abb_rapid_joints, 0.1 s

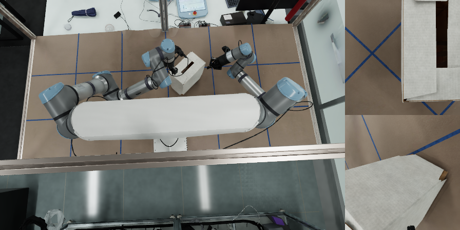R joints 60 -75 86 -12 152 110, 484 -323 234, -4 71 -71, -39 -66 -64, 0. L joints -36 -157 -99 -55 -114 -17, 429 -25 342, 0 0 -100, -74 -67 0, 71. Camera -189 -24 1645, 22 0 -98, -6 -100 -1
T_ROB_R: MoveAbsJ [60.2,-75.4,86.1,-12.4,151.7,110.5], vmax, fine, tool0;
T_ROB_R: g_MoveTo 0.0;
T_ROB_L: MoveAbsJ [-35.6,-157.2,-98.8,-54.7,-113.7,-16.7], vmax, fine, tool0;
T_ROB_L: g_MoveTo 71.5;

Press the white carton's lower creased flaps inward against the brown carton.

T_ROB_R: MoveAbsJ [63.5,-81.7,99.8,-19.8,153.6,111.8], vmax, fine, tool0;
T_ROB_R: g_MoveTo 0.1;
T_ROB_L: g_MoveTo 71.3;
